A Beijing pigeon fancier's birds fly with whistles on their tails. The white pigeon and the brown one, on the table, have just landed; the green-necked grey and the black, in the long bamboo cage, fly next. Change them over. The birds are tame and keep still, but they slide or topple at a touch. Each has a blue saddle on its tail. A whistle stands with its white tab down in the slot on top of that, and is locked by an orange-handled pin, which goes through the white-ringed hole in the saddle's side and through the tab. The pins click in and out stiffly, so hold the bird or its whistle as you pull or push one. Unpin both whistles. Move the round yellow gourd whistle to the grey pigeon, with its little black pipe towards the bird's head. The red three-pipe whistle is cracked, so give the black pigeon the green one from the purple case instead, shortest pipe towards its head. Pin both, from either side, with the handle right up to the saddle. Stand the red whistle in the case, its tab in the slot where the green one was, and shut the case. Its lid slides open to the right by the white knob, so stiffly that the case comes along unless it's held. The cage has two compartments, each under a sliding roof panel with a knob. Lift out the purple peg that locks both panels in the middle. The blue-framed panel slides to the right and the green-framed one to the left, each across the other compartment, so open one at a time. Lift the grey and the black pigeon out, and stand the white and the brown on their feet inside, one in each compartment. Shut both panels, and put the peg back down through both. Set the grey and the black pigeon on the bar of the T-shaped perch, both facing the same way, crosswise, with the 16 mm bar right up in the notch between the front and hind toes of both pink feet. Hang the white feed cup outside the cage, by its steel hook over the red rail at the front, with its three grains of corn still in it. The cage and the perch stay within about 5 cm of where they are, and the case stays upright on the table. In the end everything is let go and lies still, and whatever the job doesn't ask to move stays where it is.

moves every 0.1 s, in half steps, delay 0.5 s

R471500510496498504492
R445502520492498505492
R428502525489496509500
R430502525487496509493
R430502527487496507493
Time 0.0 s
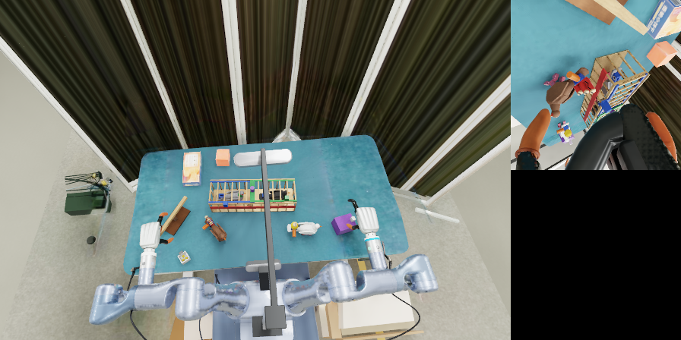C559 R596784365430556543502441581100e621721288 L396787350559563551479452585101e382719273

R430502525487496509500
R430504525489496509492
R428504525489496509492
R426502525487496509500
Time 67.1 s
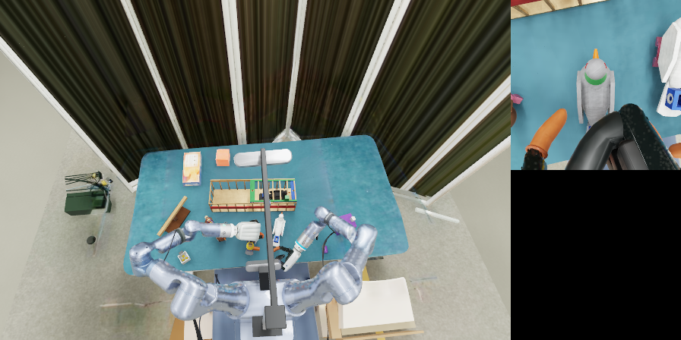C559 R510818326439568540488543410029e593750322 L487809352504599513598499483065e394736307

R510506495 L498510504
R510504495 L498506500
R510504497 L496504502
R510506497 L496502502
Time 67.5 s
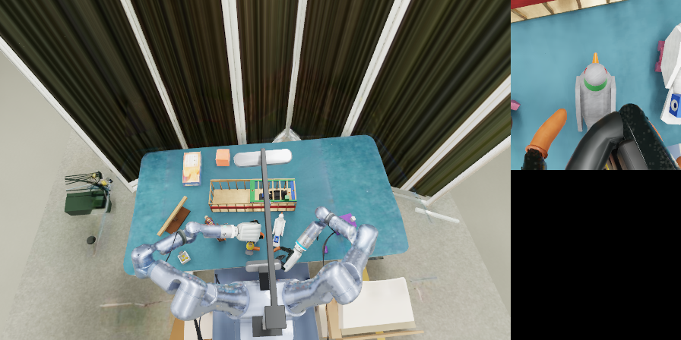C559 R511818326439568540488543410029e594749322 L488812353503599516598500483065e395739306

R510506497 L496502502
R508504495 L496502502
R508504495 L496504502
R510506497 L496504502
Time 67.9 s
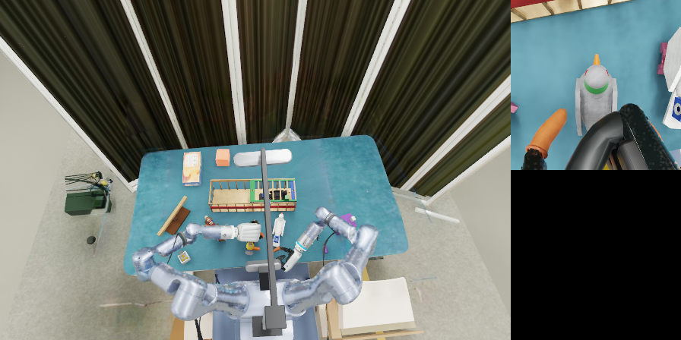C559 R511818326439568540489543410029e594749322 L488813353504598517599499483065e396742304

R510506497
R510504495
R508504495
R510506497
R510506497
R508504495
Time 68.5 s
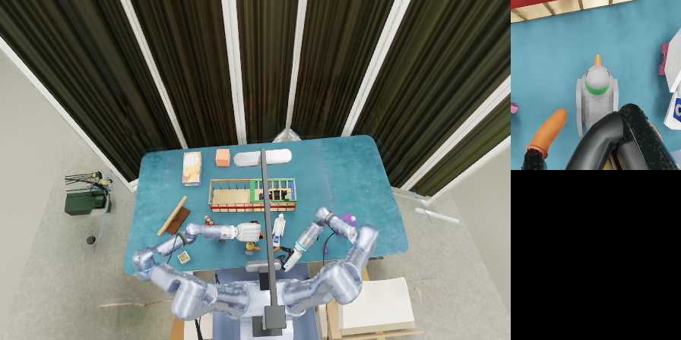C559 R511818326439568541488543410029e594749322 L487813354503598517599499483065e396742304

R508504495
R508504495
R508504495
R508504495
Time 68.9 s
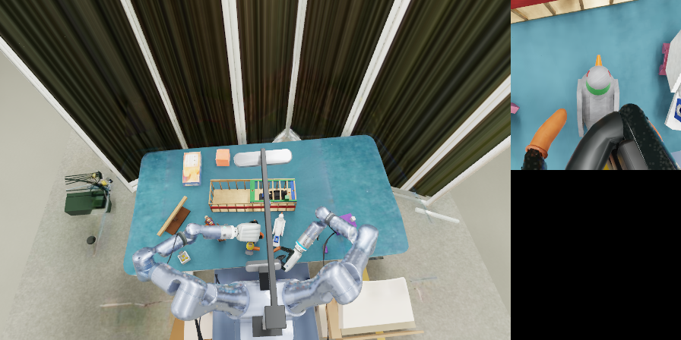C559 R511818326440569541488543410029e594749322 L487813354503598517599500483065e396742304

R508504497 L502520500
R510506497 L504540500498502500500
R510506497 L504538498
R508504495 L504526498
R508504495 L502512498500502500460
R508504495 L502506498500502500460
R508504495 L502500500500500500460
R508504495 L500500500500500500460
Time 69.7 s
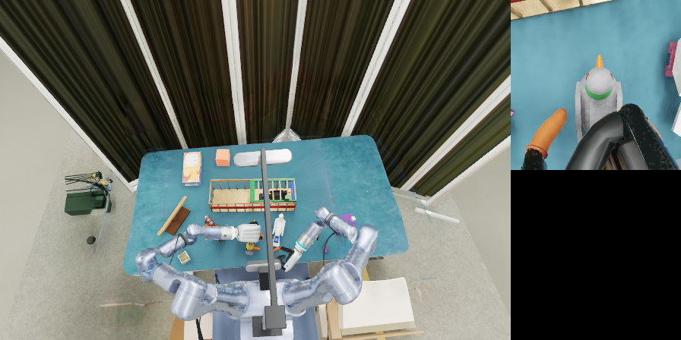C559 R511818326440569541488543410029e594749322 L487818354503599517599500483065e397745304

R508504495 L500500500500500500460
R508504495 L500488500
R508504497 L500476500
R508504497 L500450500
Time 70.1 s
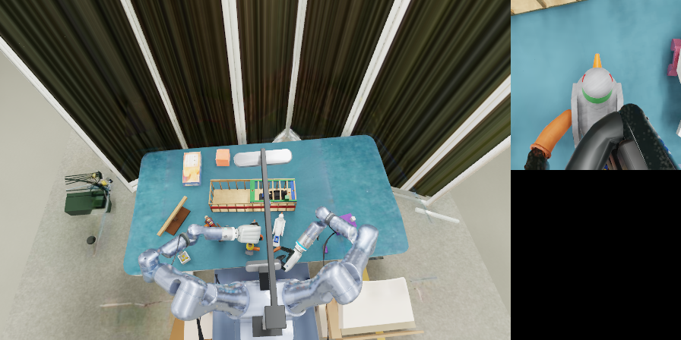C559 R511818326439568541488543410029e594749322 L488821354503599517598500482049e399747304

R508504497 L500430502
R506502496 L500450504
R506502496 L498482504
R506504496
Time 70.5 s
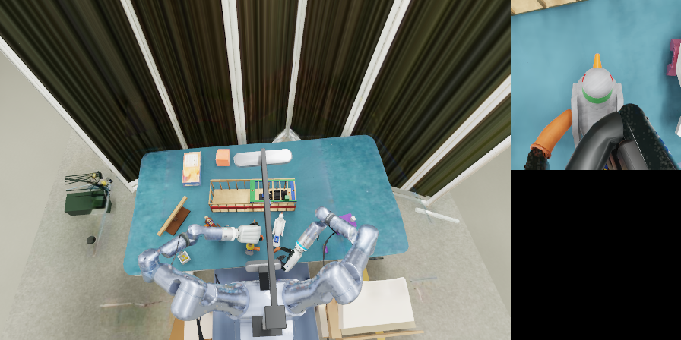C559 R511818326440569540489543410029e594749322 L488820354503599517598500482049e398746304

R506504498
R506504498
R506502496
R506502496
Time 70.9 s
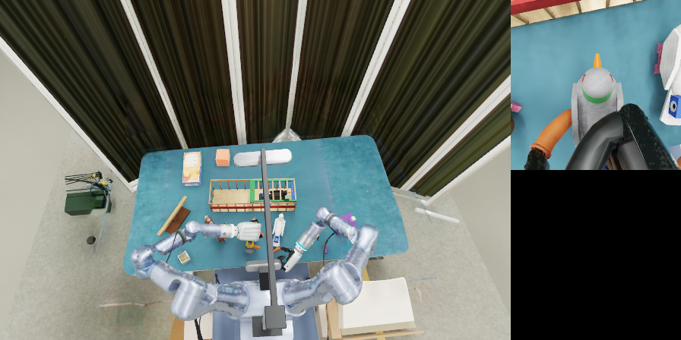C559 R511818326440569540489543410029e594749322 L488810354503598517598500482049e395740305

R506502496
R506502496
R506502496
R506502496
R506502496
R506502496
R506502496 L477488512500490500490
R504502496 L450474523500478498490
R502500496 L436468530500474498490
L461482517500484500490
L463482518500484500490
L450476521498480498490
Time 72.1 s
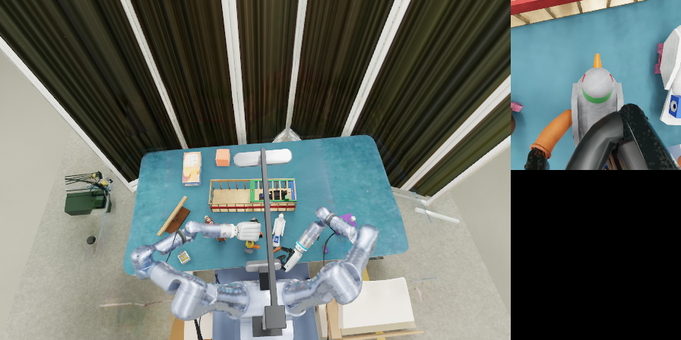C559 R512818326440569540489543410029e594749322 L487810354503599517599500483049e394739305

L434470532500474498490
L434470530500474498490
L436472526500474498490
L436474528500474500490
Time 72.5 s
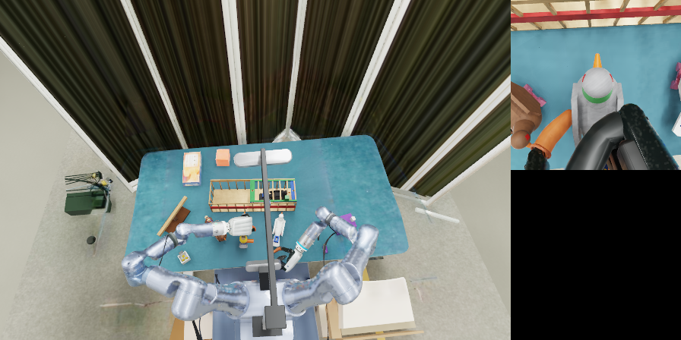C559 R512819326440569540489543410029e594749322 L478805358502599517600499497049e390735298

L436476528500474500490
L434476528500474498490
L434476528500474498490
L434478528500474500490
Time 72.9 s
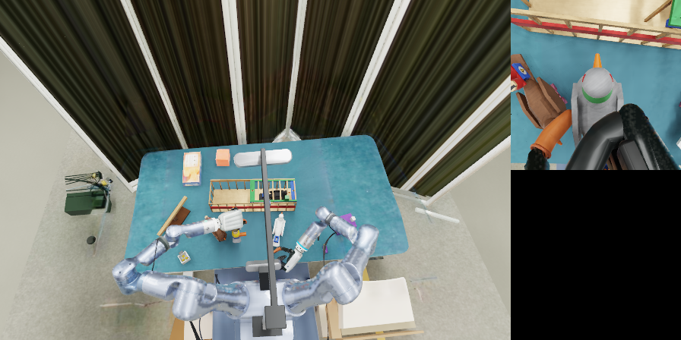C559 R512819326440569540489543410029e594749322 L466799363501599516599497514050e386732291

L434480528500474500490
L434482526500474500490
L432486526500474500490
L432488526500474500490
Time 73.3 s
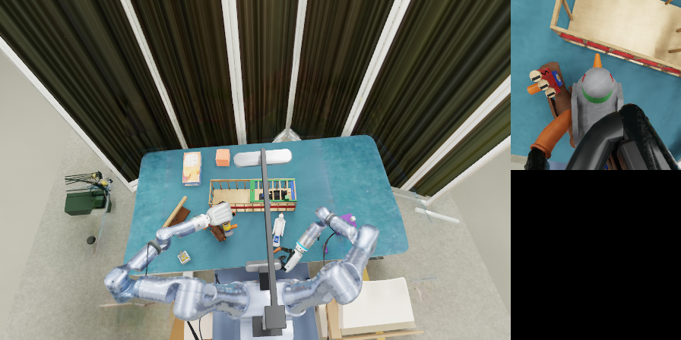C559 R512819326440569540489543410029e594749322 L453794369499599516595496532050e384728284

L432490526500474500490
L428494525500474502490
L426498525498474502490
L426500525498474502490
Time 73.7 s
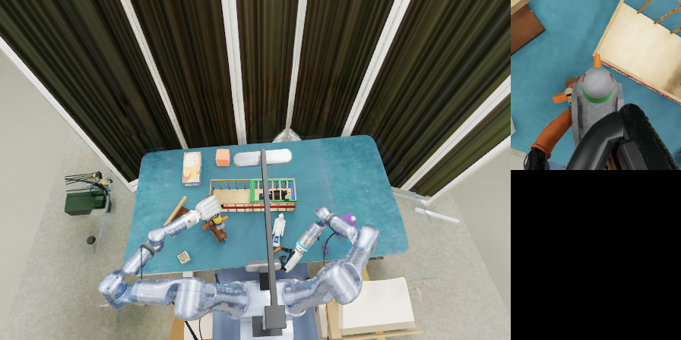C559 R512819326440569540489543410029e594749322 L440791374497599515587495549050e383725280

L426504525500474502490e500508494
L428508523500474502490e502512496
L426512523502474506490
L455508515500484504490
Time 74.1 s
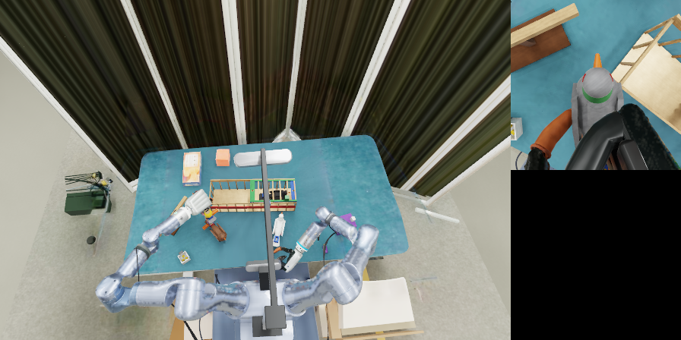C559 R512819326440569540489543410029e594749322 L427789378495599513577496563050e382723277

L457510515500486502490
L447510518500482502490
L437512518500478502490
L455510513498484502490
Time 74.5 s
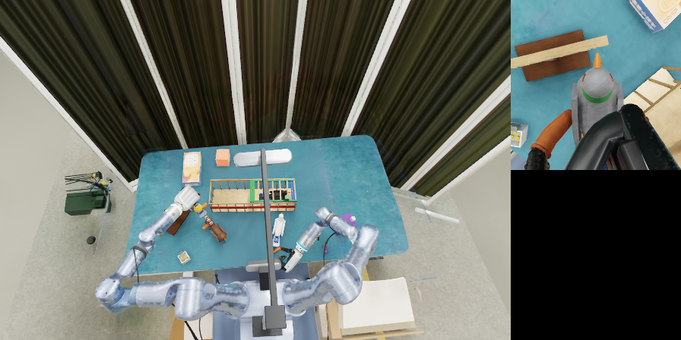C559 R512819326440569540489543410029e594749322 L412790383492599511564497577050e382723277

L473520508498490500490
L483524507500494502490
L488526505
L492522503500498502490
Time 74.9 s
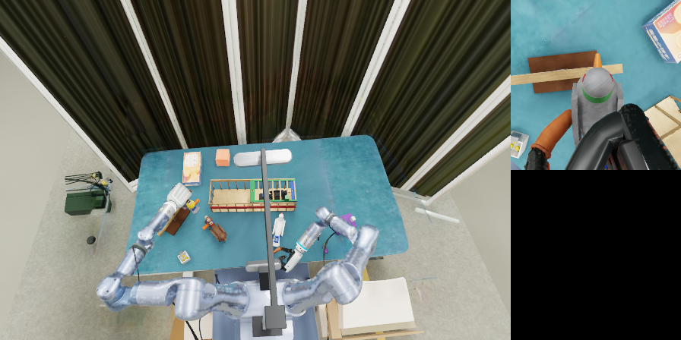C559 R512819326440569540489543410029e594749322 L402792386489599509554498584050e383724278

L492516503
L494514504500498500490
L492514503
L494514504502498502490
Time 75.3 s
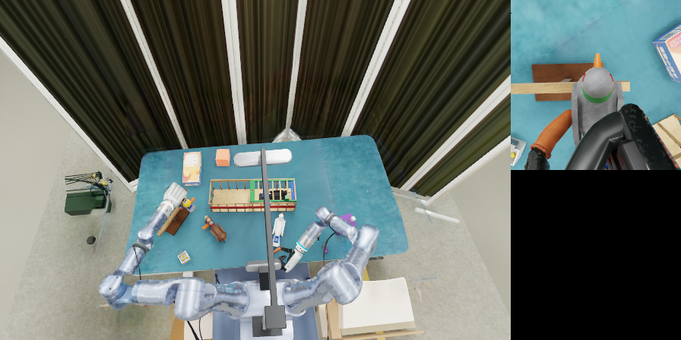C559 R512819326440569540489543410029e594749322 L397796388488599508548499588050e383726280

L494512504
L494510502
L494504502
hold
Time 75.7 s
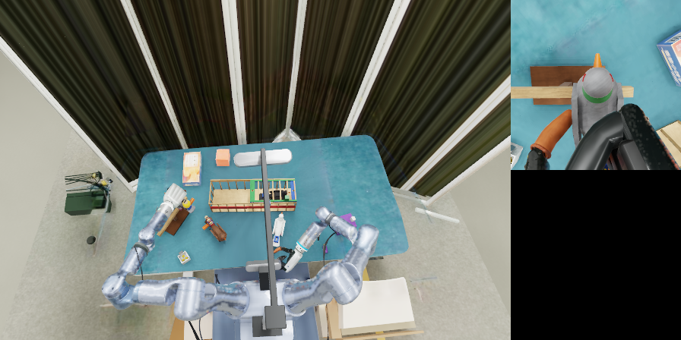C559 R512819326440569540489543410029e594749322 L395799388488599507547499588050e384729280

hold
hold
hold
L496500502502500504490
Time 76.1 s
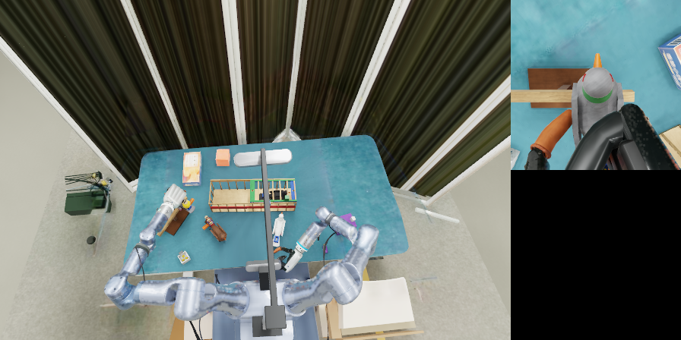C559 R512819326440569540489543410029e594749322 L395801388487599508546499589050e384732280

L496506502
L500512500
L500510498
L500508498
L498510500
L500514500
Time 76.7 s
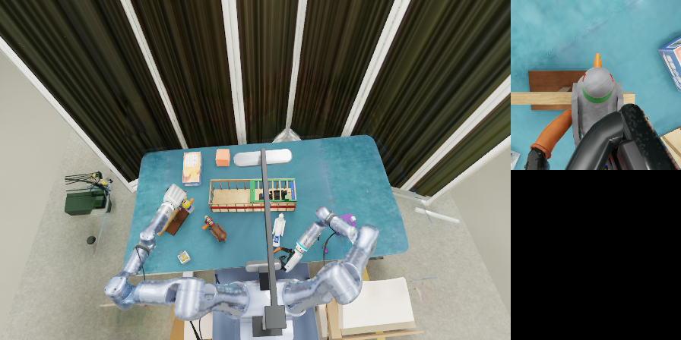C559 R512819326440569540489543410029e594749322 L394801389486599508546499589050e385733280

L500512500
L500508500500500500526
L500504500500500500526
L500502500500500500521
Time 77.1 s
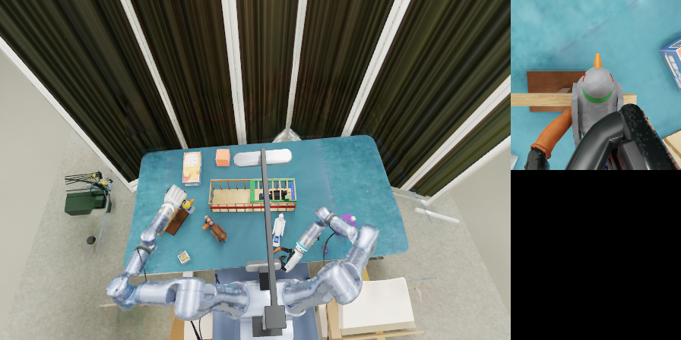C559 R512819326440569540489543410029e594749322 L394803389485599509546499589050e385735279

L500502498500500500506
hold
hold
hold
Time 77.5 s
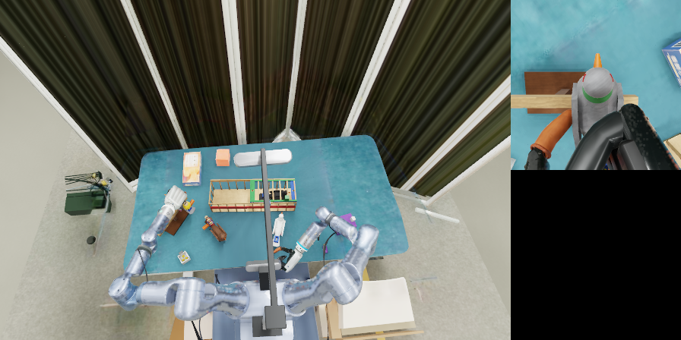C559 R512819326440569540489543410030e594749322 L394805389485599509546499589056e386737279

hold
hold
hold
hold
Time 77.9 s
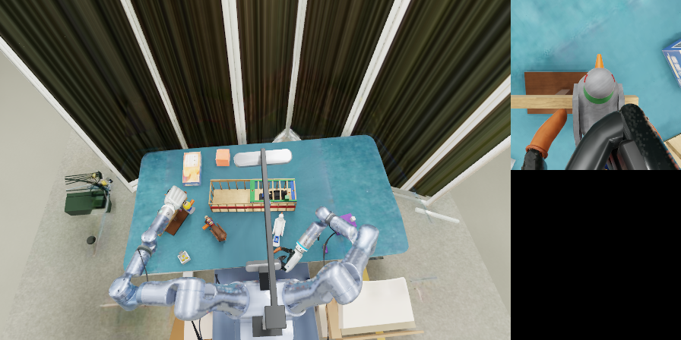C559 R512819326440569540489543410030e594749322 L394805389485599509546499589065e386736279

L502468500
L502438500
L532426496500510504500
L567438486498522506500
L581458483498526504500
L569474485498522506500
L567482484498520506500
L545486491500512502500
L543494493498512502500
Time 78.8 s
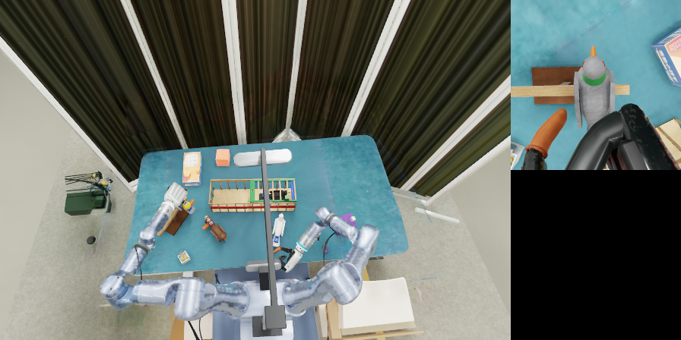C559 R512819326440569540489543410030e594749322 L399795388485598509551500586065e383726280

L555498490498518504500
L573496485498522504500
L545498491500514504500
L545500493500514504500
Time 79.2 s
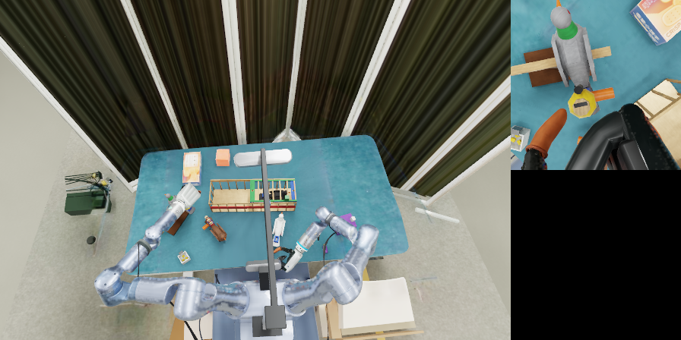C559 R512819326440569540489543410030e594749322 L414789385483598510563503577065e382718282

L555504490498518504500
L573504485498522504500
L543504493500514504500
L543506493500514504500
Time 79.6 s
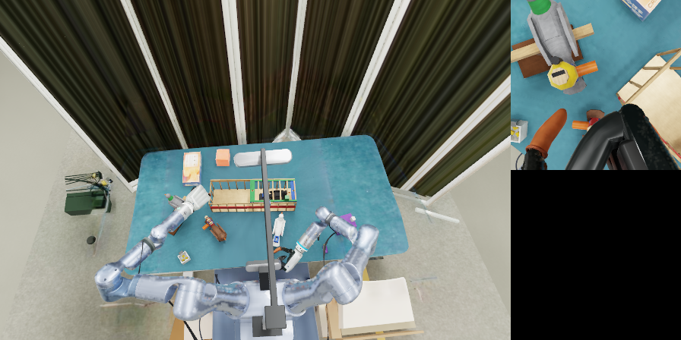C559 R512819326440569540489543410030e594749322 L425789382483598511572505569065e383715286

L557510490498516504500
L575510485498522504500
L547506491500514504500
L545508491500514504500
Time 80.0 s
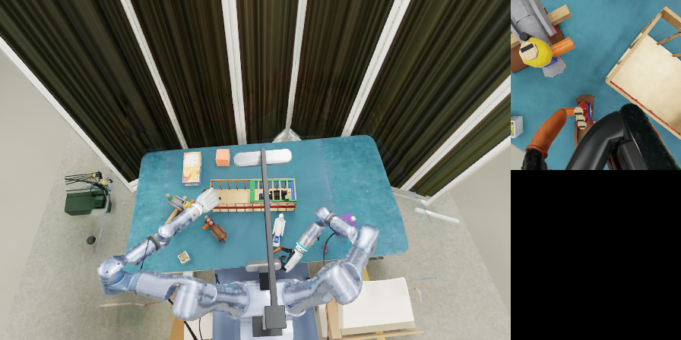C559 R512819326440569540489543410030e594749322 L437790380482598512580507560065e384714291

L557512490498516504500
L575512485498522504500
L547508491498514502500
L547510491498512502500
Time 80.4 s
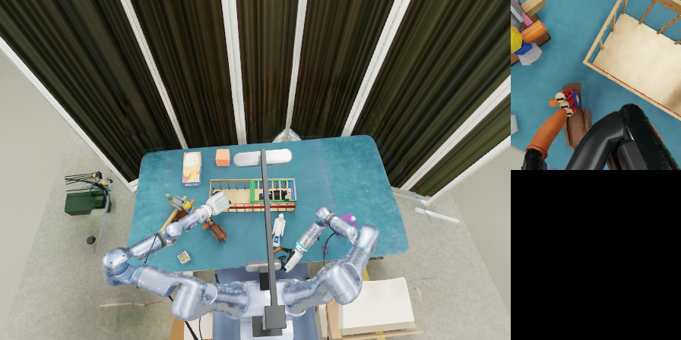C559 R512819326440569540489543410030e594749322 L448791378481597513586510550065e386713297

L557514490498516504500
L573514487498522504500
L545510493500514502500
L545510493500512502500
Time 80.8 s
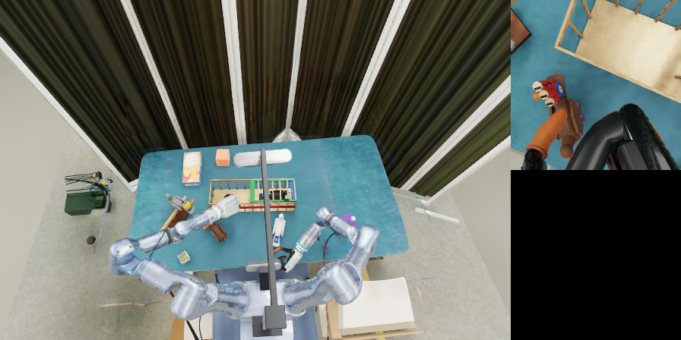C559 R512819326440569540489543410030e594749322 L459793376480597515591513539065e389712305

L557514490498516504500e541490547
L573514487498522504500e550488556
L544506497504516506500
L544508495502514504500
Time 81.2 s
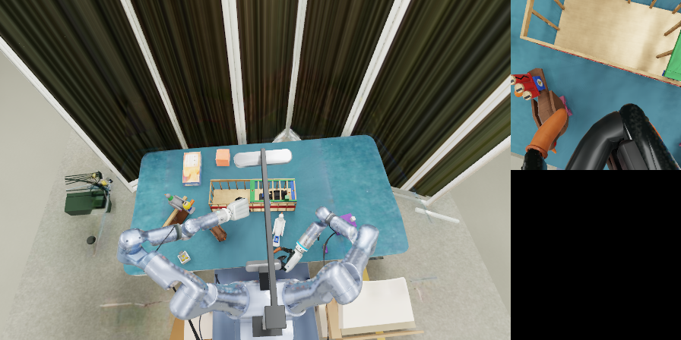C559 R512819326440569540489543410030e594749322 L471796373480597516595515528065e394712313

L557512492498518504500
L571514485496522504500
L547510491498512502500
L547510491498512502500
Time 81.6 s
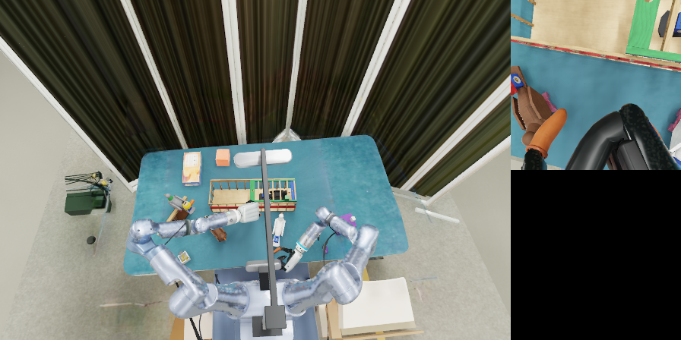C559 R512819326440569540489543410030e594749322 L482798371479596517597518517065e402711321

L557512490498516504500
L573514485498522504500
L547510489498514504500
L547510491498512504500
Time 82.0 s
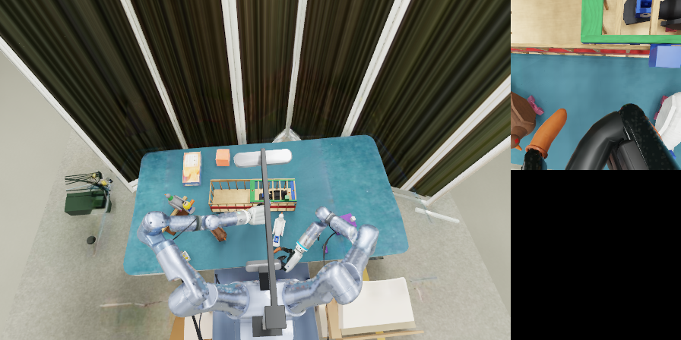C559 R512819326440569540489543410030e594749322 L493800369479596519598520505065e410711328

L557510492498516504500
L563510486498518502500
L549508489498514502500
L530518494500508502500
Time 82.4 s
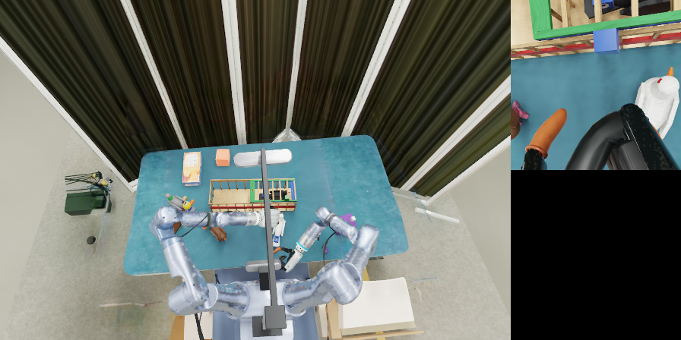C559 R512819326440569540489543410030e594749322 L504803367479596521597523493065e419712333

L518524499500504502500
L512526499
L510520501500504500500
L508516499
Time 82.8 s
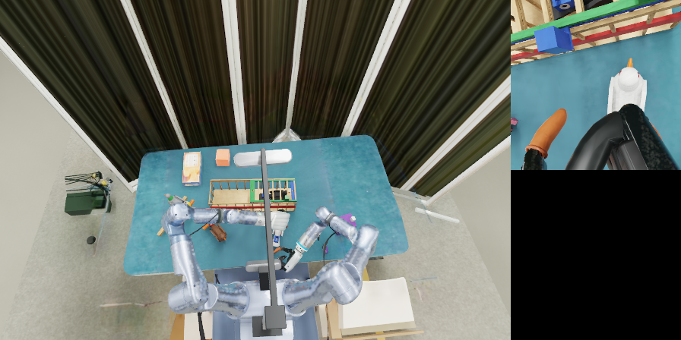C559 R512819326440569540489543410030e594749322 L515805365479595522595525482065e427714336

L506514500
L506512500
L506512502500502500500
L506512502
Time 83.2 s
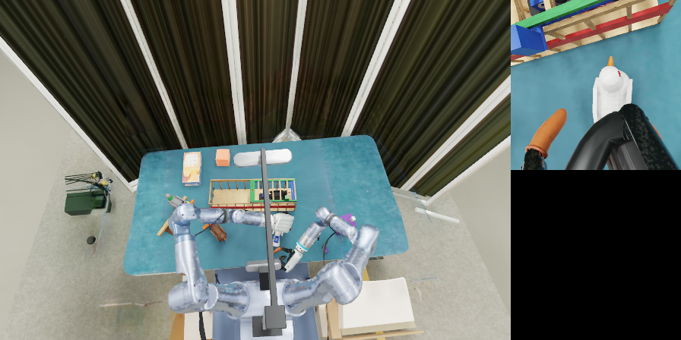C559 R512819326440569540489543410030e594749322 L519809364479595522594526479065e431718338

L504508502
L502504500
hold
hold
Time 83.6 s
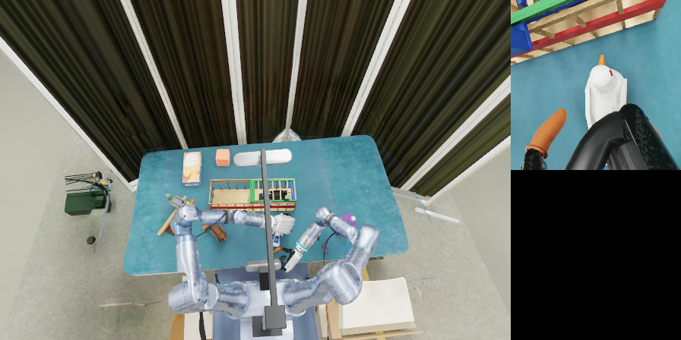C559 R512819326440569540489543410030e594749322 L520812363480595523594526477065e432721338

hold
hold
L500520504
L498540504
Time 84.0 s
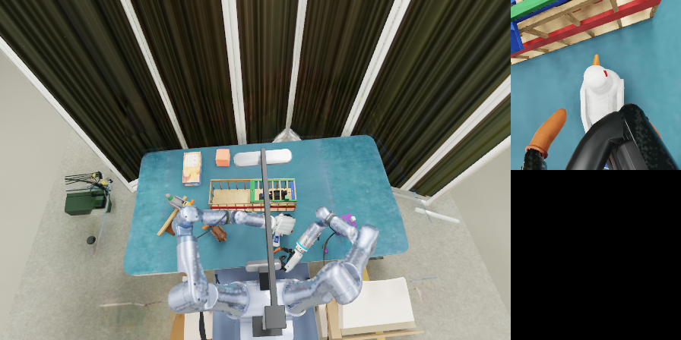C559 R512819326440569540489543410030e594749322 L521813363480595523594526476065e433723337

L498540498
L502528496
L502512500500500502460
L500504500500500502460
L500500502500500500460
L500500502500498500460
L500500502500500500460
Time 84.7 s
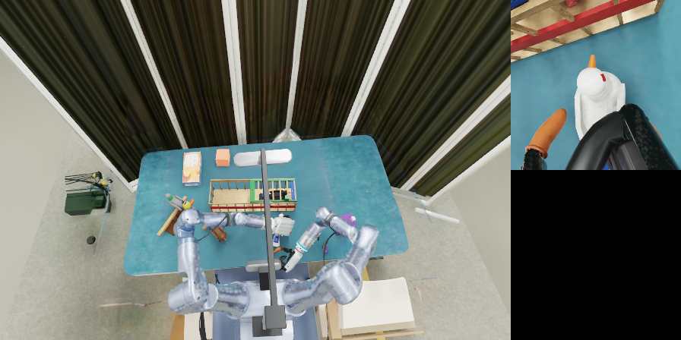C559 R512819326440569540489543410030e594749322 L520819364480595523594526477066e433729336

L500488500
L500476500
L500448502
L500430506
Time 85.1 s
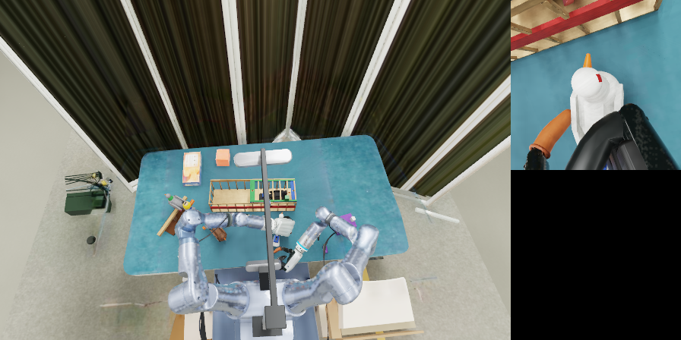C559 R512819326440569540489543410030e594749322 L521821364479595523594526476053e434729336

L499450508
L498480506
L498498500
L500498502
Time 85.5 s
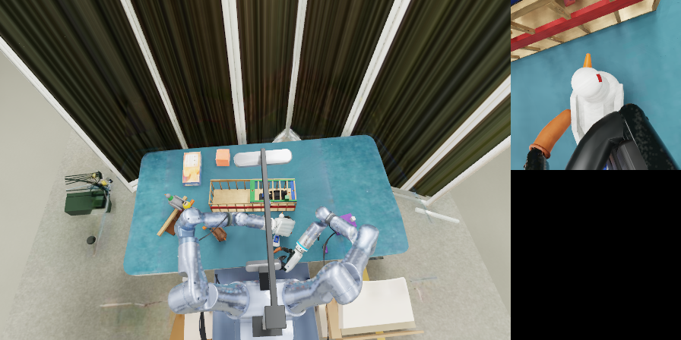C559 R512819326440569540489543410030e594749322 L521818363479595522593526476053e433727337

L500498504
L502496504
L502496502
L502496502
